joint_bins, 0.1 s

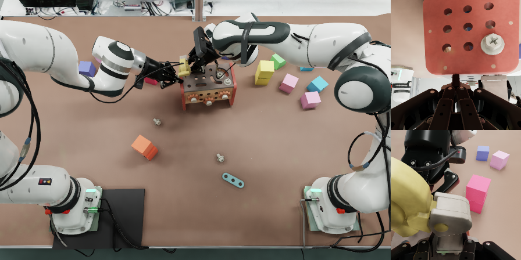R joints 21 39 25 -94 48 148 -97, 519 68 177, -9 73 -68, 99 12 0, 38. L joints -1 19 -31 -126 -78 141 -50, 459 94 172, -6 -82 -57, 100 -7 0, 1. Camera -87 27 1040, 35 0 -94, 0 -100 0

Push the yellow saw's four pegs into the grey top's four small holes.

128 128 128 128 128 128 128 0 128 128 128 128 128 128 128 0
